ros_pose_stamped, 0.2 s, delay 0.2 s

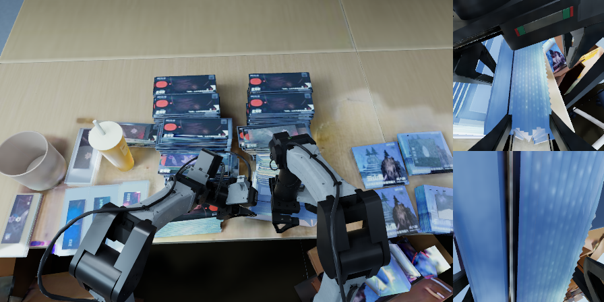R 267 -152 59, -32 10 -94, -94 7 33, 98. L 281 -80 75, -15 -83 -53, -99 16 2, 34. Camera 28 -12 881, 47 0 -88, -3 -100 -1
right_pose: {position: {x: 0.2666, y: -0.1523, z: 0.0586}, orientation: {x: 0.667, y: -0.725, z: -0.147, w: 0.088}}
right_gripper: {position: 0.0979}
left_pose: {position: {x: 0.2811, y: -0.0798, z: 0.0748}, orientation: {x: 0.571, y: -0.664, z: 0.306, w: 0.374}}
left_gripper: {position: 0.0340}

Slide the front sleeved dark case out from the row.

right_pose: {position: {x: 0.2717, y: -0.1328, z: 0.0559}, orientation: {x: 0.656, y: -0.735, z: -0.149, w: 0.082}}
right_gripper: {position: 0.0982}
left_pose: {position: {x: 0.2812, y: -0.0800, z: 0.0748}, orientation: {x: 0.570, y: -0.664, z: 0.306, w: 0.374}}
left_gripper: {position: 0.0268}
